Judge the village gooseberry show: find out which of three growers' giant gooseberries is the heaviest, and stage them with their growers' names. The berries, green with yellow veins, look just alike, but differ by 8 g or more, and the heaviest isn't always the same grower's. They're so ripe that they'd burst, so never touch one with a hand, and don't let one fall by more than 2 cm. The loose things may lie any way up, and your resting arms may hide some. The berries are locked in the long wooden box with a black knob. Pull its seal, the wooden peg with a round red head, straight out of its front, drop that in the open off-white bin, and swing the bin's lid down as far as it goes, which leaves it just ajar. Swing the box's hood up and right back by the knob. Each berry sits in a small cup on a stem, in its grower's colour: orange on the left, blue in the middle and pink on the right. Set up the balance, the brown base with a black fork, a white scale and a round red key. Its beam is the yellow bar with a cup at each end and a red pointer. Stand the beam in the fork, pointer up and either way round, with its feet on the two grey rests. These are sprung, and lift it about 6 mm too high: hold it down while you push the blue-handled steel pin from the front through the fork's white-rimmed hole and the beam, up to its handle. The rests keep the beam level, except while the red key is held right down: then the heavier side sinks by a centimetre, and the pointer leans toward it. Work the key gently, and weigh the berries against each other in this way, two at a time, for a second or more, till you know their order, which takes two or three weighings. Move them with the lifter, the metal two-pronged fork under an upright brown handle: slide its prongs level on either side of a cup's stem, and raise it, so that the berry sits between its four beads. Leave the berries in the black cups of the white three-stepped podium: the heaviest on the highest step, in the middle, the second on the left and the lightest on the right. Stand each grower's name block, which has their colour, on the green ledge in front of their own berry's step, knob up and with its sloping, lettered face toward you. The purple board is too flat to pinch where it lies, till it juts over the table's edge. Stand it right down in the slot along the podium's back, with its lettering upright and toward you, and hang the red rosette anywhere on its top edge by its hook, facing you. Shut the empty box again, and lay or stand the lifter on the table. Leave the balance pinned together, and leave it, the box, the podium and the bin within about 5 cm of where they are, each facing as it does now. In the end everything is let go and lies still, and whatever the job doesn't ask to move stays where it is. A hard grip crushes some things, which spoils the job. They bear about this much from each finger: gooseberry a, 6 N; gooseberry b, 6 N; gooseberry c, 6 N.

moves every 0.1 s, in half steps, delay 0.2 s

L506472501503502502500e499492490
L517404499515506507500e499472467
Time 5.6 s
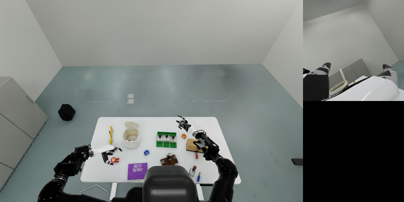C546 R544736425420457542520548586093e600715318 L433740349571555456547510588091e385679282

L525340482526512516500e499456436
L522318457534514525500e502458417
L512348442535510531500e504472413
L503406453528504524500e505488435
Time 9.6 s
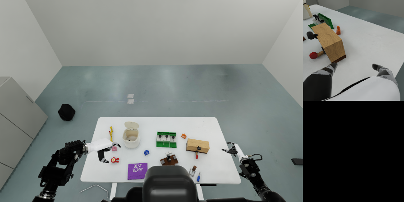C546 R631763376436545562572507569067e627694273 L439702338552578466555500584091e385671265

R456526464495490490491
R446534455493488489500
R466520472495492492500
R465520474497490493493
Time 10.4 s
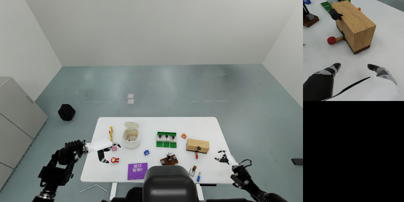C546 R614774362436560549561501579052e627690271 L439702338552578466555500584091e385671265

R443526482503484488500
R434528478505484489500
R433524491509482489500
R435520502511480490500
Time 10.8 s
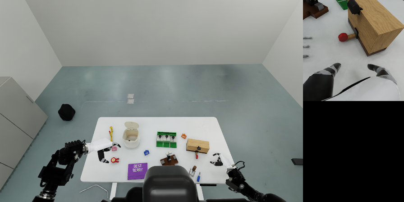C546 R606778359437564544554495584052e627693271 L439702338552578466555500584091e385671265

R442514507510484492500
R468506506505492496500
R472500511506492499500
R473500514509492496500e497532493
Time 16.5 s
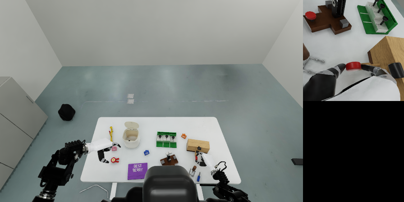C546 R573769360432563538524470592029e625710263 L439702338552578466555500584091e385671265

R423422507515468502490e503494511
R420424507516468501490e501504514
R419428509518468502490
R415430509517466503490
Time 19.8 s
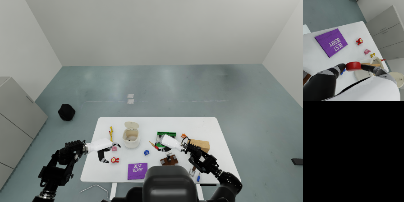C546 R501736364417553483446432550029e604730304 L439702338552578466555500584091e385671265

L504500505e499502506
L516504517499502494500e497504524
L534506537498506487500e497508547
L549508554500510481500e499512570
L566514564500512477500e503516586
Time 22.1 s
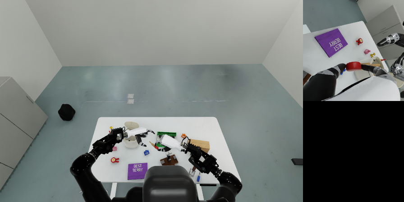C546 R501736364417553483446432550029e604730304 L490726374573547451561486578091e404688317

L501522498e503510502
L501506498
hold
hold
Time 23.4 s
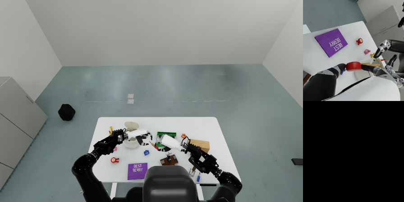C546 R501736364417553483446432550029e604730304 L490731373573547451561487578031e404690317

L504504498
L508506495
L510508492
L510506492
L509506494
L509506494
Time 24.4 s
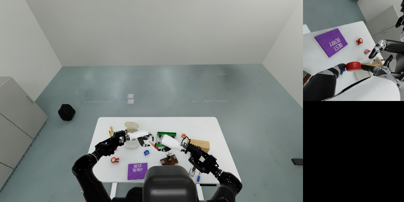C546 R501736364417553483446432550029e604730304 L493732372573547451561486578031e404691317

L505514491
L507510493
L509506494
L505506496
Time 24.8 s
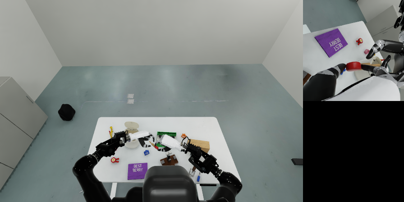C546 R501736364417553483446432550029e604730304 L494733371573547451562485577031e404693317

L505506496
L506506494
L507506493
L505504496500500500470
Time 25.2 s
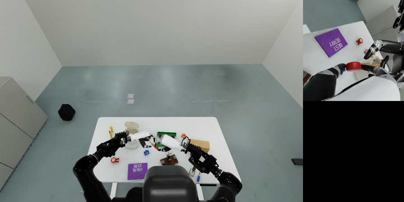C546 R501736364417553483446432550029e604730304 L495734370573547451562485577031e404693317

L504504498500500500470
L501504498500500500491
L501502498500500500491
L501502498498500499491
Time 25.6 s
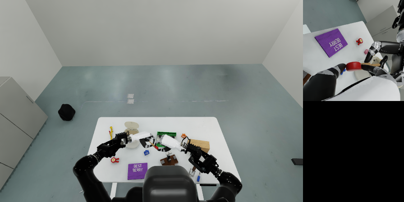C546 R501736364417553483446432550029e604730304 L496734370573547451561485577012e404694317

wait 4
R500500500500500500521
R500500500500500500521
R500500500500500500515
R500500500500500500505
hold
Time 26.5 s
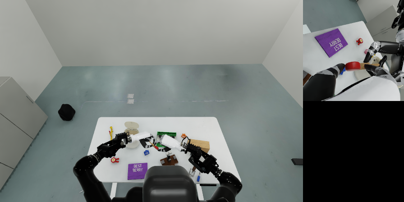C546 R501736364417553483446432550040e604729304 L496735369573546450561486578011e405694317

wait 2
R512492503
R526482507
R535480508
R534482507
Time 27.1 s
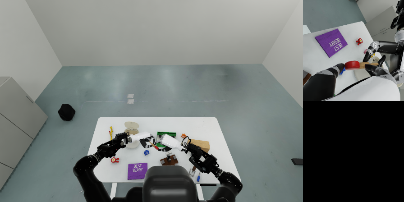C546 R502735365417552483447432550040e605729304 L496734369573546450561486578011e405694317

R520490503
R506498501
hold
hold
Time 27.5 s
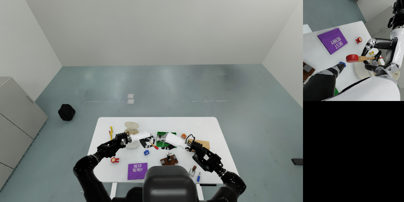C546 R507732366417553483447432550040e608726303 L496734369573546451561486578011e404694317

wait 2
L478512524502490508492e498496499
L422540581502466527492e491486495
L344560639502440546492e487478490
L287554653501426552492e483474485
L280534625501430548492e483476485
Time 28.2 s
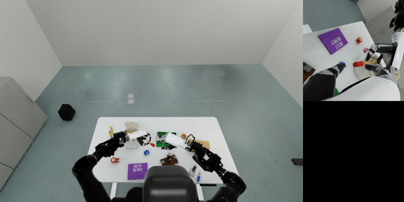C546 R507732366417553483446432550040e608726303 L480743385573560468544495590011e403692316

L342512574502454532492e490482489
L434500527502482513492e496492495
L487496506
hold
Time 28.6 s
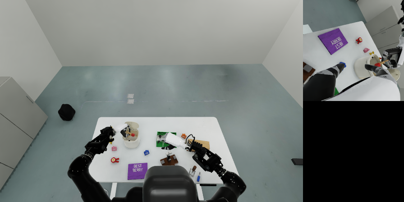C546 R507732366417553483446432550040e608726303 L448747402564577492511501599011e401688314

hold
hold
L499502502500500500527
L499500502500500500527
L500500500500500500517
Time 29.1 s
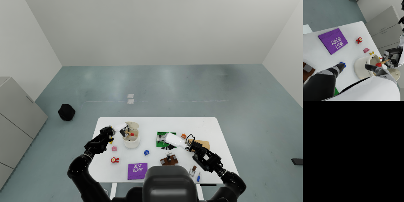C546 R507732366417553483446432550040e608726303 L448747402564577492511501599015e401688314

hold
hold
hold
hold
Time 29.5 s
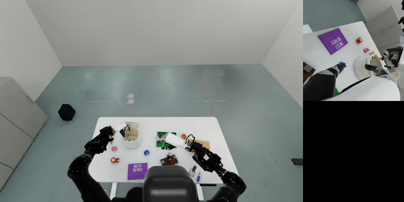C546 R507732366417553483446432550040e608726303 L448747402564577492511501599030e401688314

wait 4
L494496501
L490490501
L487478502
L490470501499498502500
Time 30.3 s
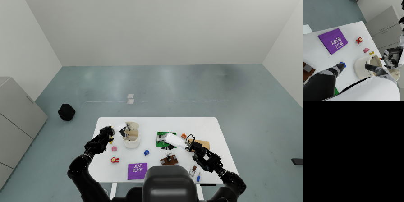C546 R507732366417553483446432550040e608726303 L447747402563577492511502599030e401687314

L492466502
L494468501
L499468502498496503491
L503468502497494505491
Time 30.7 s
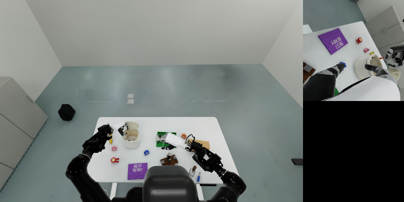C546 R507732366417553483446432550040e608726303 L445742402563577492510502599030e400685313

L509464501500498504500
L507468500500496504500
L507466500497496505500
L507474500
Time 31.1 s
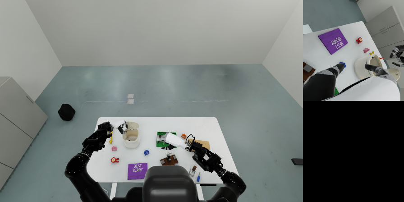C546 R507732366417553483446432550040e608726303 L445735402560580493506505600026e401682313

L513476506499496506489
L516480508497492512489
L528474508497492512500
L528472508498494511500
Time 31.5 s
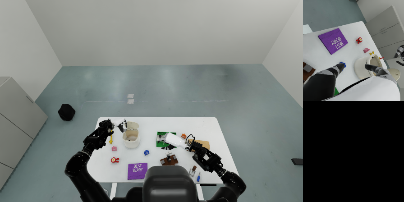C546 R507732366417553483446432550040e608726303 L446731403555583494500507600014e403679314

L523480505500498507500
L520490513499496509494
L519500519500494512494
L526500523500494512500
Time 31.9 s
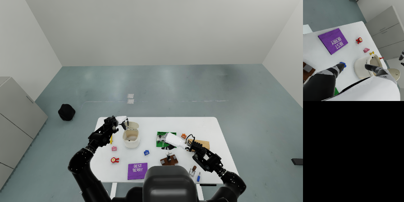C546 R507732366417553483446432550041e608726303 L449728405549587495495508599010e407677318

L524502522500494512500
L523500519500496512500
L521506520501496510495e541484518
L518510520502496508495e541486518
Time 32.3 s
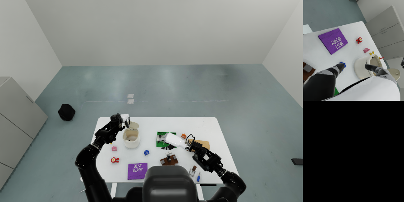C546 R507732366417553483446432550041e608726303 L453728410541591498489508599006e414676322

L523502524503498507500
L519510523502498508500
L517514522502496508500
L517516522502496508500
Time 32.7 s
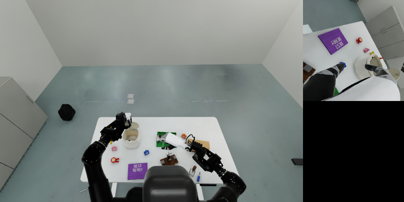C546 R507732366417553483446432550041e608726303 L455730414536593500485505599000e422675326

L513514517500498507500
L513516513500498504500e534496509
L510516511500498504500e531496507
L517504515503500502500
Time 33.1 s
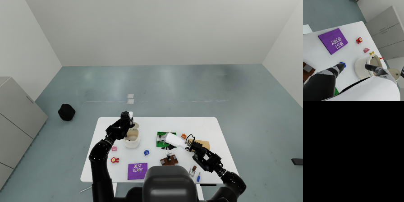C546 R507732366417553483446432550041e608726303 L456734418531595502481504598000e429677329

L512510512502500504500
L506514509
L507514507501500503500
L506516506
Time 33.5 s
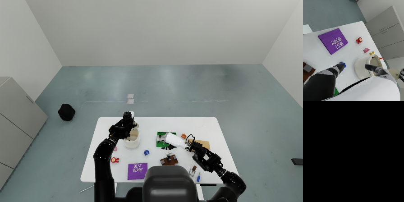C546 R507732366417553483446432550041e608726303 L458735421529596504481502598000e433678330

L504516505
L503516502498500503500e520498503
L503518499e520498503
L510520495
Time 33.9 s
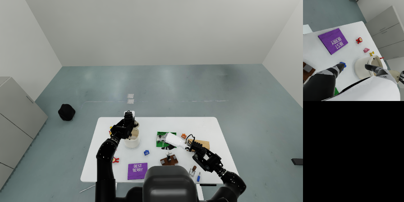C546 R507732366417553483446432550041e608726303 L458735423528596506480500598000e436679331

L508522495496500502500
L505524496
L503528495
L504530493
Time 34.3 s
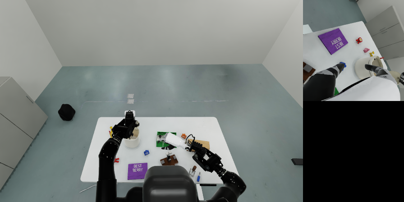C546 R507732366417553483446432550041e608726303 L459736425527596508479498598000e439679331

L502532492495500504500
L504534490493500503500
L502536489493502503500
L503538488492502502500
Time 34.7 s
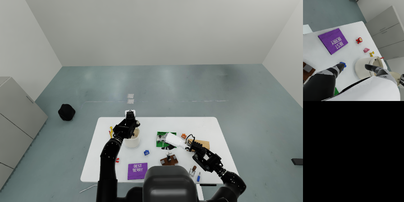C546 R507732366417553483446432550041e608726303 L460736426526596510478496597000e440680331

L501538487491502504500
L501538484491502504500
L500538481489502503500
L500538481490502501500
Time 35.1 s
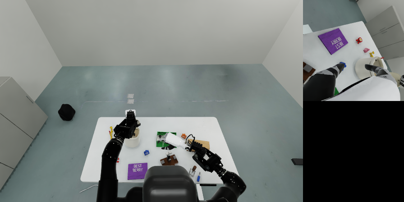C546 R507732366417553483446432550041e608726303 L460736427525596511478495597000e441681332

L500538481490502501500
L500538481489502503500e504502500
L501538479489502503500e504502500
L506536478489502503500
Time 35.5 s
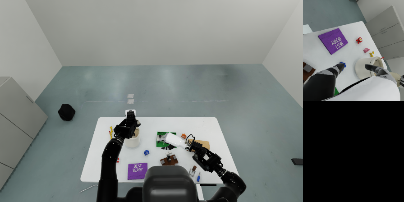C546 R507732366417553483446432550041e608726303 L459736427525596511478495597000e442680331

L506538478490502501500
L504538479490502501500
L504538479487502502500
L504536479487502502500
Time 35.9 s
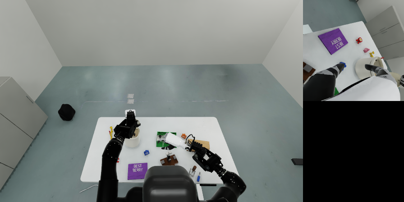C546 R507732366417553483446432550041e608726303 L459736427525596512478494597000e442680331

L504538479490502501500
L504538479490502501500
L500500500500500500500
hold
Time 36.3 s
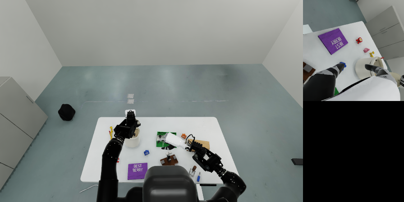C546 R507732366417553483446432550041e608726303 L459736427525596512477494597000e442680331

L500494493
L500496493
L499496497e496496500
hold
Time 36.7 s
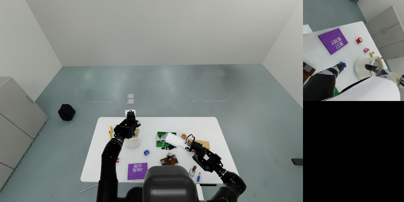C546 R507732366417553483446432550041e608726303 L459736426525596511478495597000e441679331

hold
hold
hold
hold
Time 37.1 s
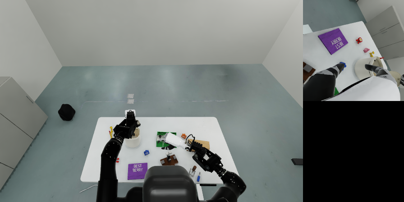C546 R507732366417553483446432550041e608726303 L459735426525596511477494597000e441679331

L499498497
L496498495
L497496493
L495494492
L496494491
L495492490
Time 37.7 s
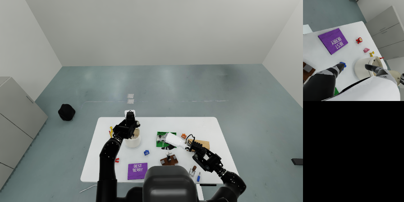C546 R507732366417553483446432550041e608726303 L459735425525596511478495597000e439677331

L495492490
L494492491e495476492
L494494491e497474493
L502486492
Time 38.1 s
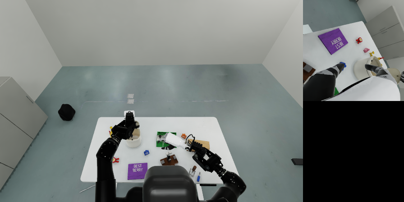C546 R507732366417553483446432550041e608726303 L457735423524596511477495597000e436674330

L499490490
L494490491
L494488494
L498480496
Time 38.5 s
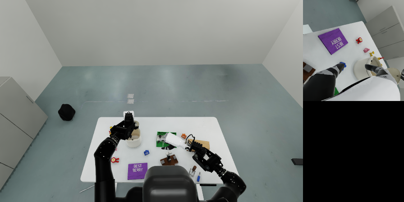C546 R507732366417553483446432550041e608726303 L457733421525596511478495597000e435671328

L499476497e510474492
L500474500e512472491
L510466504
L504478500
